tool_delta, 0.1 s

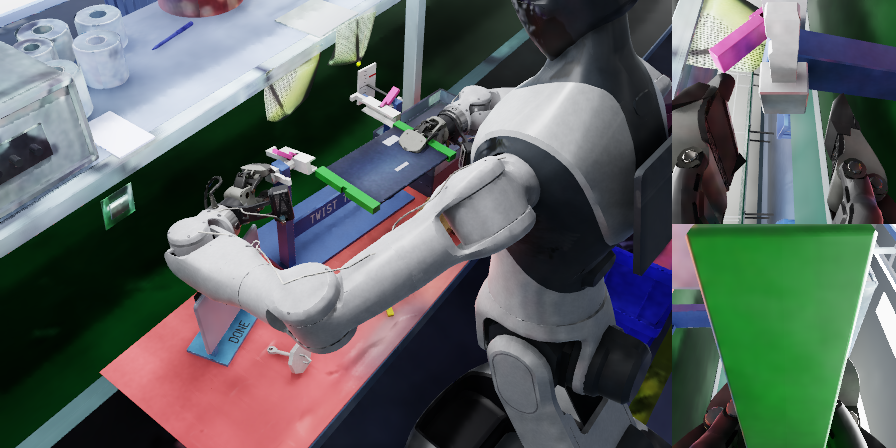R 156 843 1104, -70 -4 -71, 3 -100 3, 9. L -145 840 999, 45 8 89, 17 97 -17, 50. Camera 1140, 0 69 72, 100 0 0

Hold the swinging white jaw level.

R500500500500500500491 L500500506500500500501
